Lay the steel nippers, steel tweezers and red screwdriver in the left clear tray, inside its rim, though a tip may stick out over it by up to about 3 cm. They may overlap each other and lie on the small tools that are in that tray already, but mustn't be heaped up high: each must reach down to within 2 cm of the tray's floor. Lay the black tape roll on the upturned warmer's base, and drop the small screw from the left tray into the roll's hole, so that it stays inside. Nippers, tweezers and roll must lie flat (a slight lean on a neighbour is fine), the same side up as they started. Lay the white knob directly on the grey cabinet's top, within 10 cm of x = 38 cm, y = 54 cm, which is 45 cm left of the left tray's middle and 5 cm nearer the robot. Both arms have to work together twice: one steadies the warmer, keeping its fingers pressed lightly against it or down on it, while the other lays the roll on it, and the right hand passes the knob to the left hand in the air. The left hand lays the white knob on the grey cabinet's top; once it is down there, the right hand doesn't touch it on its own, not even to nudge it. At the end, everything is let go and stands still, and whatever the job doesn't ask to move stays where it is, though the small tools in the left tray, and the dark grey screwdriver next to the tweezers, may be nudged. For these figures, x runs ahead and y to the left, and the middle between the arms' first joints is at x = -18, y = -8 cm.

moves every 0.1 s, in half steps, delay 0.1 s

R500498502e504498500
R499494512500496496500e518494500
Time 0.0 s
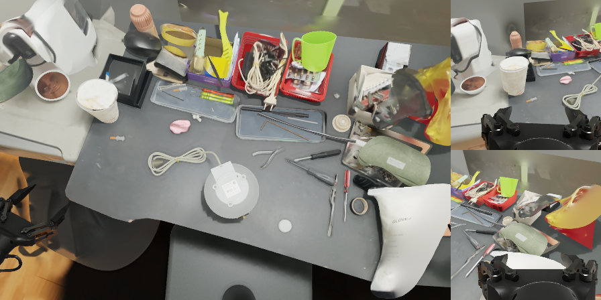C577 R629706259475560576594498533090e588684138 L405704274537557574589500455089e424683148

R497488525499490492500e538486502
R492482535499484488500e561478503
R487480546498478484500e577468505
R480480553498474480500e592458510
R472480557496470478500e604446516
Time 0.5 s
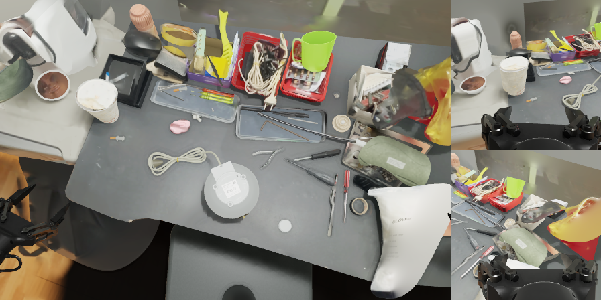C577 R628702267472562573590489543090e600679139 L405704274537557574589500455089e424683148

R461484561494466479500e614434525
R451488562493464477500e619422537
R442498557491462475500e618410547
R431508548489460475500e615398559
R424520541487458475500e609388574
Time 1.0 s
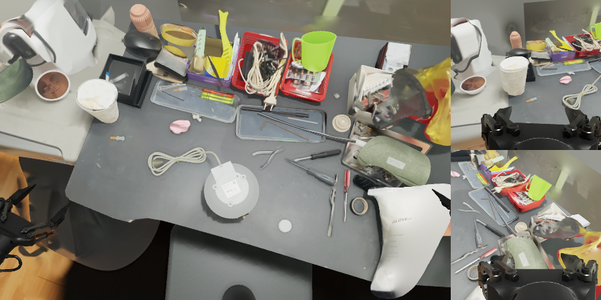C577 R617699282465571561570477567090e626662148 L405704274537557574589500455089e424683148

R421532529483458474500e600382587
R423544517481458474500e588376601
R426552502481458474500e573372609
R434562489479460474500e555372617
R441568476479462474500e536376625
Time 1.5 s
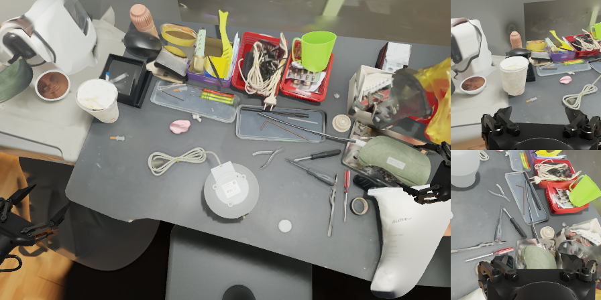C577 R598707288463585539538476589090e647634170 L405704274537557574589500455089e424683148

R454570469479464474500e520380627
R463572458477466474500e502390629
R477568454479470474500e488396628
R489560455481472476500e475406620
R500552460483474478500e466418612
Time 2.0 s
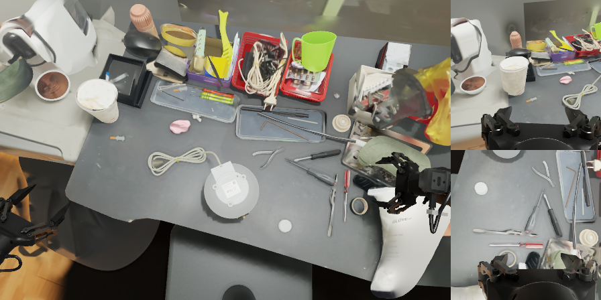C577 R588723280474595515509487599090e650608199 L405704274537557574589500455089e424683148

R508548461485478477500e461430603
R514542462486480479500e458442589
R514532466488484483500e460454575
R515526474492488485500e465466560
R512518481493490489500e473476543
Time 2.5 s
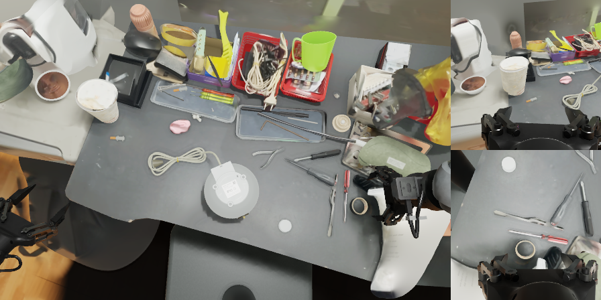C577 R590733272488599501491498600090e642593220 L405704274537557574589500455089e424683148

R506512485495494494500e483486528
R503506494e491494511
R504502498
hold
hold
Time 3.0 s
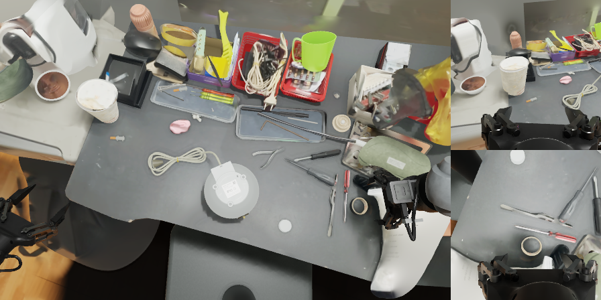C577 R591735269492600498488501599090e638590226 L405704274537557574589500455089e423682148

hold
R500510500500498498494 L522502502500508502494
R498520498499496494494 L542502501498514502494
R493540495501492490483 L585506503496530504481e453464489
R489552495501488490486 L613508505495540507484e433454493
R491558489499488490483 L635514503493548507473
R495556492499490492490 L645510504493550507481
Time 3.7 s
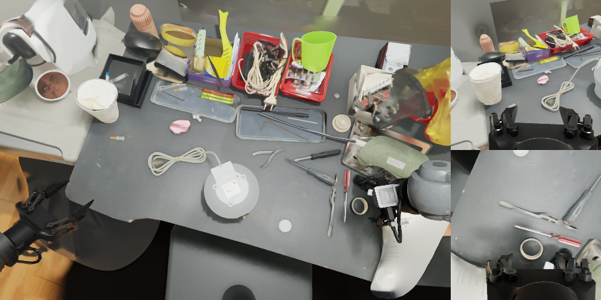C577 R590742270498600499482500598073e635593233 L423705275550560562577502436068e414677149

R495548492500494496494 L648508506495550507472e416468558
R500540496 L650506505495552507481e408464579
R500532498e483514526 L647512504495552507471
R500528498e483510526 L646508506495552507480
R502516496 L635508505495548507476e440482644
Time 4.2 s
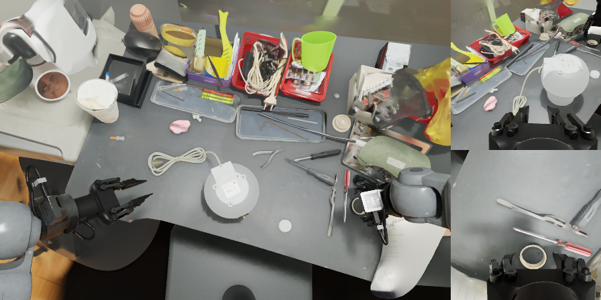C577 R589752269500600500479500598065e631598241 L460707277568566532541501409028e396671168

R504508496 L625508506495544509485e461486651
L591510504497532506483
L563506503498524504491
L530504503498512502500
L510500503e496494517
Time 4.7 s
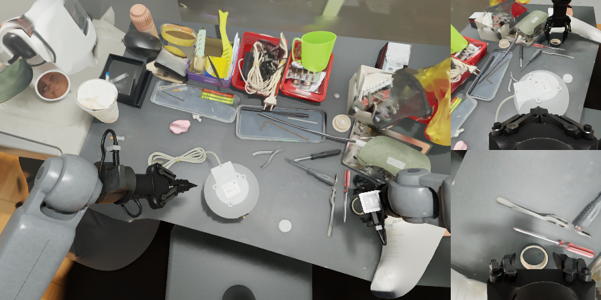C577 R589753269501600500479501598065e629599243 L484709278571570509512500401000e389670196

Le492490503
hold
hold
hold
R500500500500500500467
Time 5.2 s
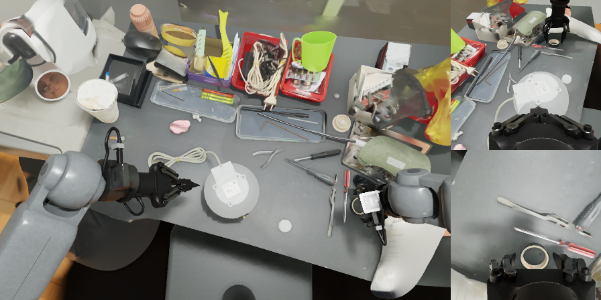C577 R589753269501600499479501598065e629599243 L484709278571570508512499401000e389669198

R500500500500500500467
R500500500500500500477
R500500500500500500485
R500500500500500500485
R500500500500500500485
R489480495
R479462490
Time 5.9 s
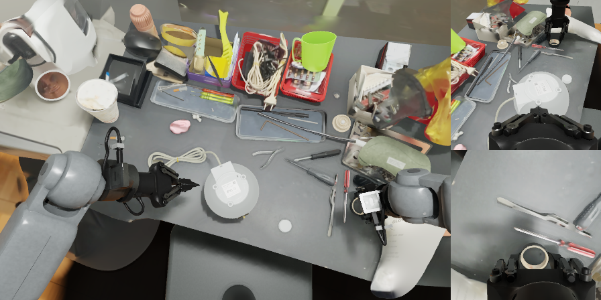C577 R589753268501600499479501598048e629598243 L484709278571570508512500401000e389669198

R454424483
R437396479 Le488482503
R403390497502516504490e481436492 L514508500e493490509
R381398517505534508490e471454509 L524520501
R369410531505540508490 L544530499
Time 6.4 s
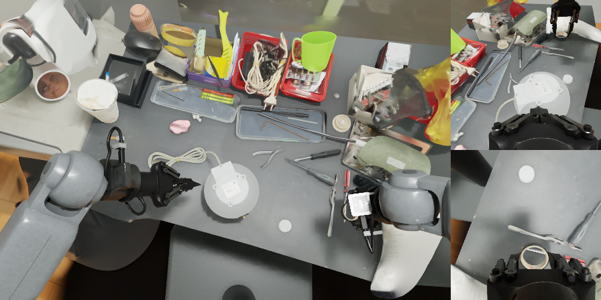C577 R574734265500600498490502600048e627587240 L486710278570570508512500401000e388668199

R367418531505542508490 L553538502
R363422532505540508490e385416553 L540538500
R369420533504540504490e374410546 L522534500
R365420537504542504490 L508524499
R364424539507542505490 L504516498
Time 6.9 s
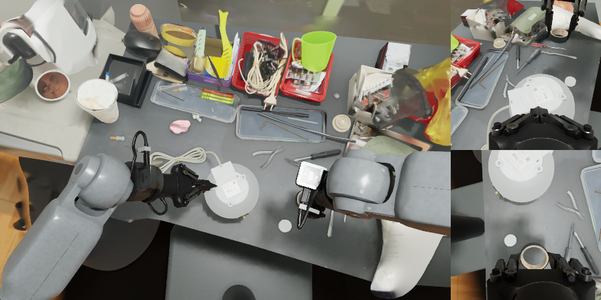C577 R542714271493600501532501595048e607573250 L494719279571570508512500401000e393674201

R356452530505542506490e360442528 L500508498
R350474527505542506490e342452530 L500504498
R378506522506534501490 L500504498
R395528512504528504490 L500504498
R441548499500514500490 L500504498
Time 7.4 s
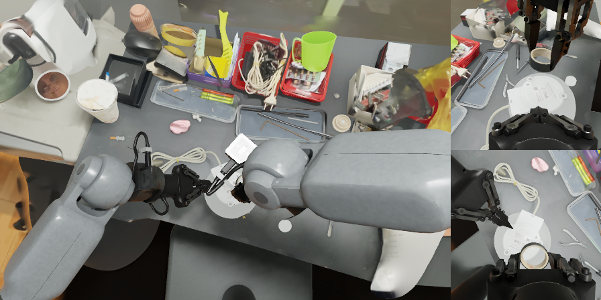C577 R508707278490599509567500575048e580566257 L494720279571570508511500401000e393675201

R473554497e499576546 L500504498e490490503
R496536496e526562533 L500504498e490490503
R493514489494502503490 L498504498
R496498496
hold
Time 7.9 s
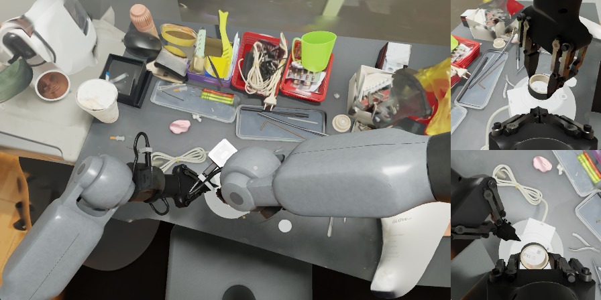C577 R503715278491599509569500572048e575577265 L495720279571570508512500401000e393674202

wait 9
L498504498
L498506498
L498506498
L498506498
L498506498
L498506498
L498506498
L498506498
L498506498
L498506498
L498506498
L498506498
L498506498
L498506498
L498506498
R500504500 L498506498
R500508500 L498506498
R500510500e528538515 L498506498
R500512502e534548516 L498506498
R496508498498500502514 L498506498
R498504500500500502511 L498506498
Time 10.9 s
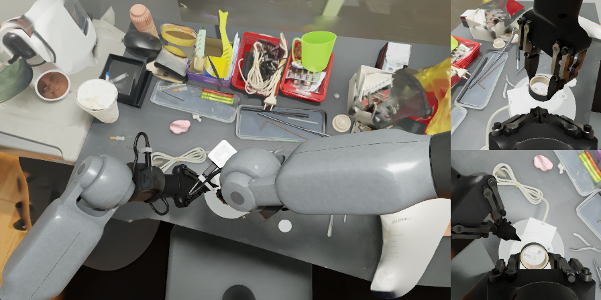C577 R503717278491599509569500573048e579581266 L495720279571570508511500401000e393674202

R498502500500500502509 L498506498
L498506498
L498506498
L498506498
L498506498
R500480502 L498506498
R500460502 L498506498
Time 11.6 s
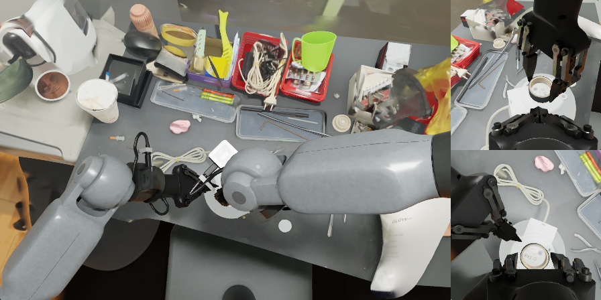C577 R503716278490599508569501573058e581582266 L495720279571570508511500401000e392673202

R517452494502506500500 L494488499498498500514
R536458484502510500500e548478477 L490470497498498500505
R572478462500518500500e573488472 L489454511502504502500
R595494447500526500500 L493446525504510504500
R611524435500530498496 L495460565509526511505e504476606
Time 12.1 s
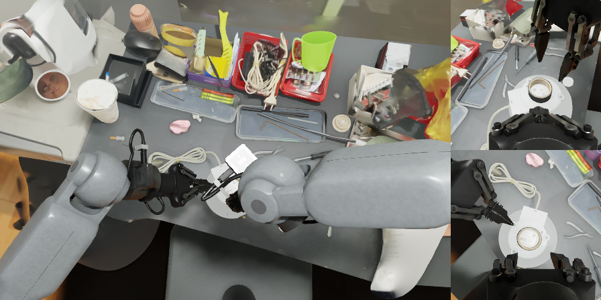C577 R512709272490599510576501566058e590579262 L493715279570571506510499400001e392671206

R611546433500532500500 L496480593512540517506e522472646
R596582439498534500494e566566499 L496490623513550523507
R576610445496534498500e544594519 L499494633513554525506
R559620449494530499500 L500498641515554524506
R549616452494526499500 L495508635513554525500e570388659
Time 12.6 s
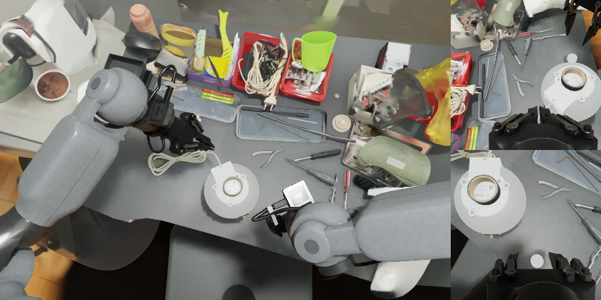C577 R533726261493599514591500541052e605589260 L493712304555583487467507406006e404664240

R537588468496520498500 L488532622513554527500e576382638
R527564475496514498500 L481554617513554529500
R513532490498506500500e512536501 L483580597511554527505
R508512495e514520496 L482592589513554527505
L482596570508534519500
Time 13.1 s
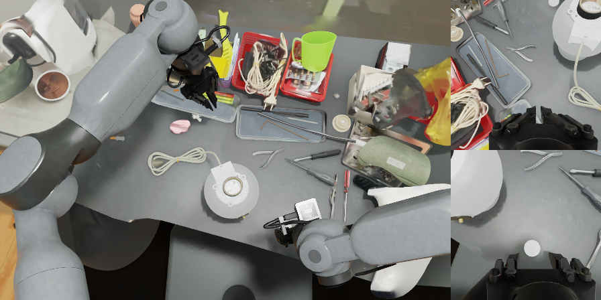C577 R539742255495599512595501530052e606603263 L491725331523594476422504438011e428646270

L492592557505518509500e610494528
L486572540502506504500e580492517
L485548526
L492518519
L501502508
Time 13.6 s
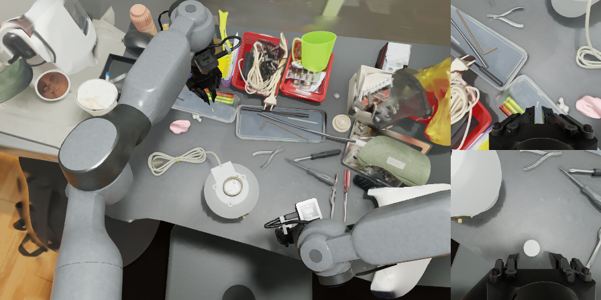C577 R540742255495599512595501530052e607604263 L490744341513596477414500450013e449646275

L502496504
L504496504
L504496504
L504496502
L504496502
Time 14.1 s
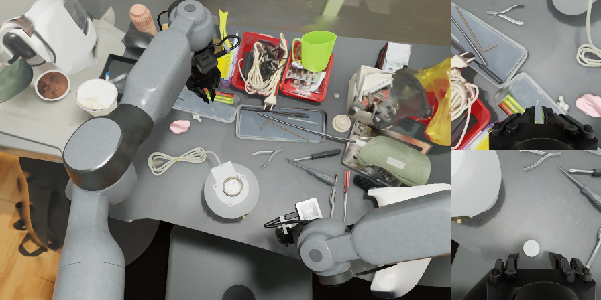C577 R540742255495599512596501530052e607604263 L489744342513596477414499449013e451646276

L502496502
hold
hold
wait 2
R496524502 L504518496
R493546507 L503538492
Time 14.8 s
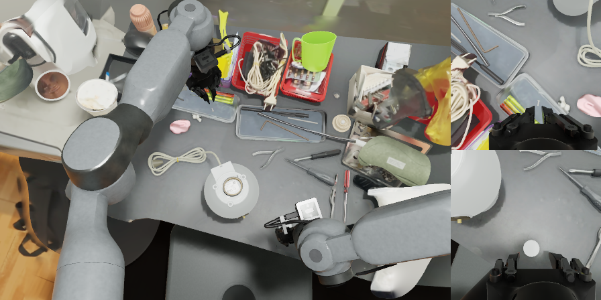C577 R540742256495599513596501530052e607605263 L490744342514596477414501449013e451646275

R492560503 L502554484498504502500
R496562498 L500558482
R500538496 L499542490
R502514496 L493528493
R500502498500500500468 L496512498498500500486
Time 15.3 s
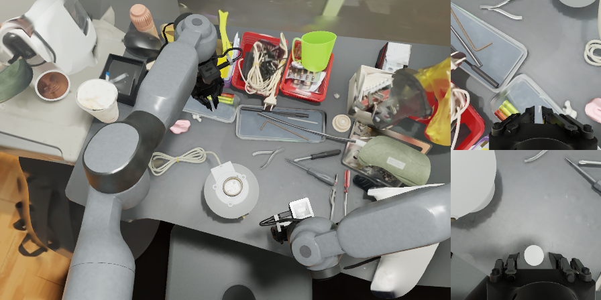C577 R538753257495599512596501529052e603613266 L491754340513596477413500450013e456650274

R500502498500500500468 L498506496498500500487
R500500498500500500477 L500504496500500500493
R500500498500500500489 L498504496
R500500498500500500489 L500504496
R500500500500500500489 L502504496
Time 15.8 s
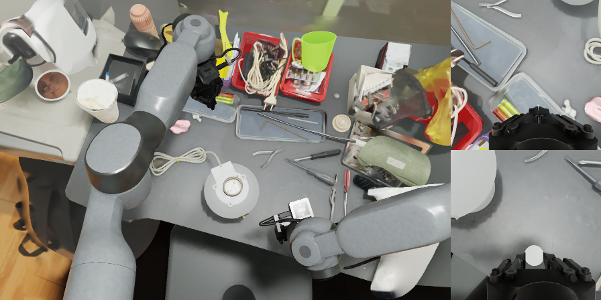C577 R538753257495599513596501529031e603613266 L490755340514596477413500450003e456650274

R500486500 L500490498
R500474498 L500476498
R500462502 L500462502
R498456504 L504454504
R497470506 L504470504e481476508
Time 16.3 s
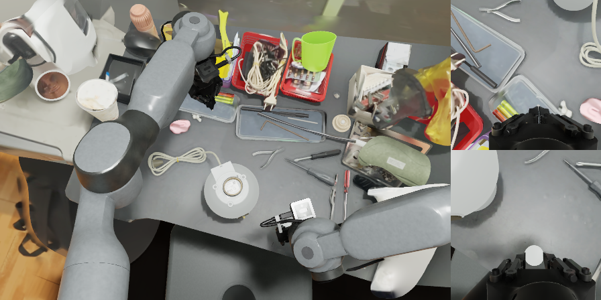C577 R539749256495599512596501530031e604610265 L490751339513596476413499450003e453649275

R496486504 L504486504e497484506
R500496502 L494498503
hold
hold
hold
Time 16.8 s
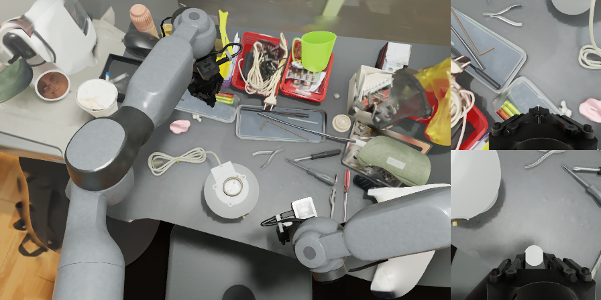C577 R539746256495599512596501529031e605607264 L490748340513596477413500451003e449646275

hold
R498478504 L500476500
R499458508 L502456500
R499448546501506508490 L510420479497486494497
R501448580500512514490 L519398454495472489497
R502450627500518520490 L522390425492460483497
R501452649501522524490e565490448 L535392403489452477497e356460454
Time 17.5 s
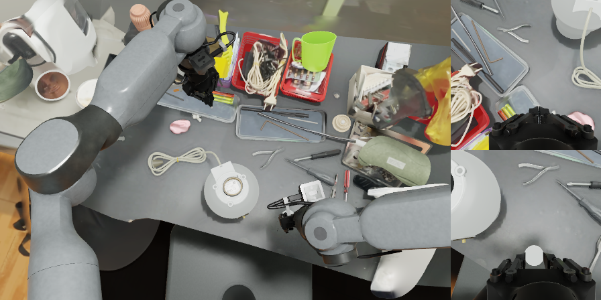C577 R538737265489599510596508526031e612600259 L491732333522595476423502436003e432641272

R489452656501524524490e546506465 L534400390489450477497e360464439
R472452648499524524490 L529408386490448479497
R452456632499520524490 L536430369489448475497
R445462619498518522490 L538452357489446475497
R453474584500512514490e488532517 L537480349487450477497
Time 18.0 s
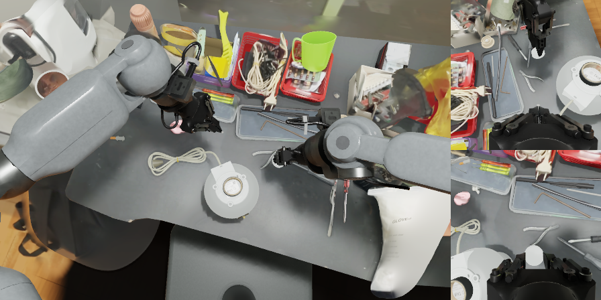C577 R531725298470595511595529508031e619600254 L497710307551585488468505405003e399637254

R467482560501508510490e495536511 L537492349488454479498
R481496524499506506490 L527512380490464485498
R495502511 L520522411493476489498e468524431
L511536454495488494498
Re513528494 L505546477
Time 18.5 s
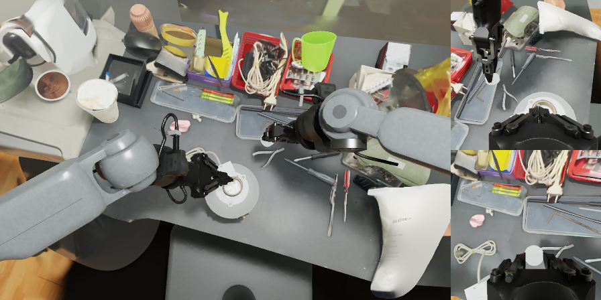C577 R525721308465593512594535503031e617604256 L503712280564577502503500400003e384643232

Re513528494 L504528496
L502514496
hold
hold
hold
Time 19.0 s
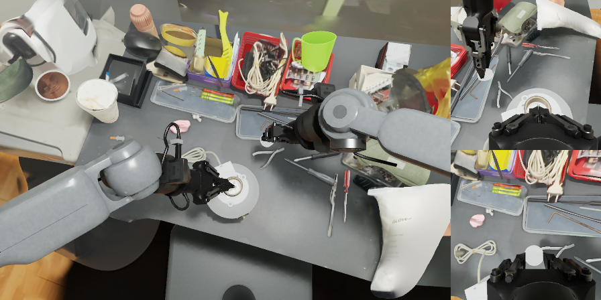C577 R525722308465593512594535503031e618607256 L504716278565576502503499400003e384645231

hold
hold
hold
L500500500500500500514
L500500500500500500512
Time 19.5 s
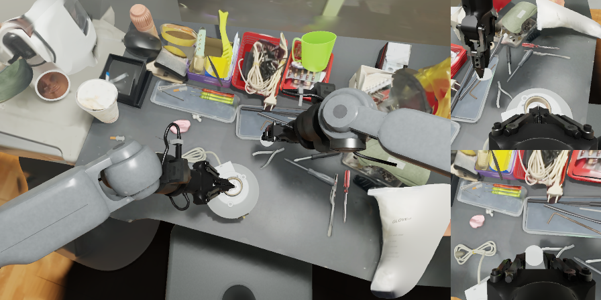C577 R525722308465593513594535503031e619607255 L504717278565576502503499400004e384645231

L500500500500500500509
hold
hold
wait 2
L496480500
L494460501
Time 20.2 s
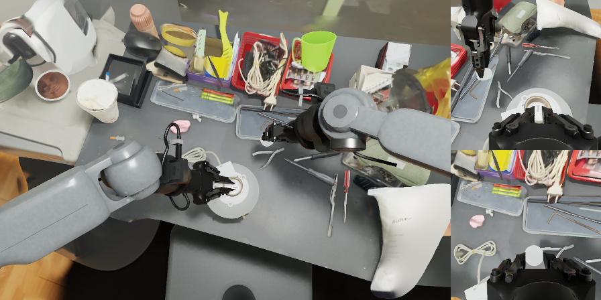C577 R525722308465593513594535503031e619607255 L504717278565576501503499400013e384645231

L501452524502500498506
L509456543502500496506
L523476582501500494516
L533492611501498492513
L543514616501498492521
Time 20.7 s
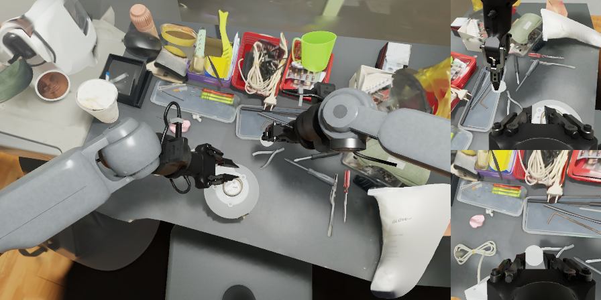C577 R525722308465593513594535503031e619607255 L507709288567574501502499400025e388645236

L548526607501498492514
L542528574499498494514
L528524549500498498507
L513512525
L503502510
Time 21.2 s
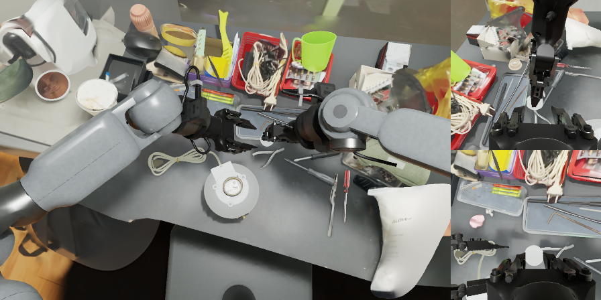C577 R525722308465593513594535503031e619607255 L517714307571570502503499400047e400651249

L498496502
L498496500
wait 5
L512512503
L523524504
L532538500
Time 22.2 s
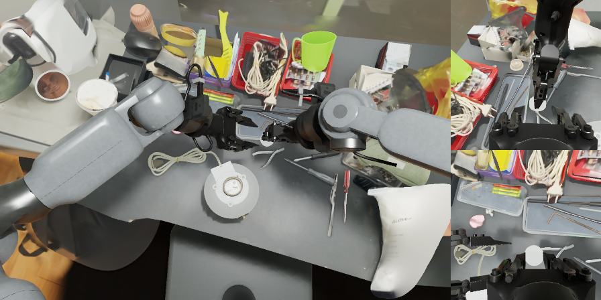C577 R525722308465593513594535503031e619607255 L519715308571570502503500400047e401652250

L532544500
L528538499
L522530500
L512518501500498500472
L504508500500500500472
